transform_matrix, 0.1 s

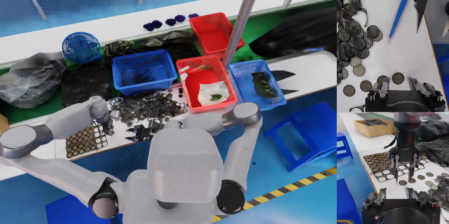R 355 236 79, 10 88 -47, 99 -11 0, 39. L 397 338 15, 0 0 -100, -100 -1 0, 40. Camera -81 3 1131, 49 0 -87, 1 -100 1
right matrix: 0.051 0.994 0.097 0.355 0.470 -0.110 0.876 0.236 0.881 0.001 -0.473 0.079; gripper: 0.039
left matrix: 0.012 -1.000 0.000 0.397 -1.000 -0.012 -0.002 0.338 0.002 0.000 -1.000 0.015; gripper: 0.040

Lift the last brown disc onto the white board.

right matrix: 0.052 0.994 0.097 0.354 0.470 -0.110 0.876 0.236 0.881 0.000 -0.473 0.079; gripper: 0.040
left matrix: 0.012 -1.000 0.002 0.398 -1.000 -0.012 -0.003 0.343 0.003 -0.002 -1.000 0.040; gripper: 0.041
